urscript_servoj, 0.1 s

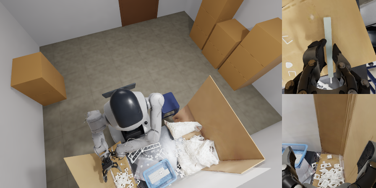R joints -119 -78 102 -143 -70 -7 15, 387 -251 329, 98 18 1, 18 -98 -2, 121. L joints 20 -110 21 -66 27 -12 -49, 195 -231 23, -9 -32 -94, -95 30 0, 11. Camera 377 -35 1479, -43 17 -89, 37 93 0
servoj([-2.0798, -1.3551, 1.7828, -2.4887, -1.2198, -0.1307, 0.2628]) # right
rq_move(0) # right
servoj([0.3421, -1.9174, 0.3705, -1.1538, 0.4783, -0.2131, -0.8485]) # left
rq_move(233) # left

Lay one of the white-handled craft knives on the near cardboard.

servoj([0.3548, -1.9380, 0.3727, -1.1163, 0.4827, -0.2267, -0.8367]) # left
rq_move(255) # left
